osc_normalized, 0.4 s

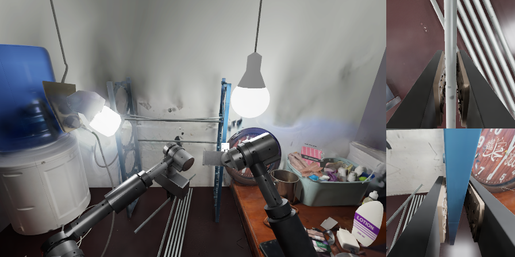R 683 -107 316, 86 -5 -50, -7 -100 -2, 14. L 713 100 108, 31 6 -95, -52 -82 -22, 8. Base. Camera 68 0 673, 94 1 -35, 1 -100 1

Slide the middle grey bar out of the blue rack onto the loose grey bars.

[0.000, 0.000, 0.000, 0.000, 0.000, 0.000, 0.75, -0.022, 0.140, -0.254, -0.249, 0.174, 0.468, 0.91, 0.000, 0.000, 0.000]
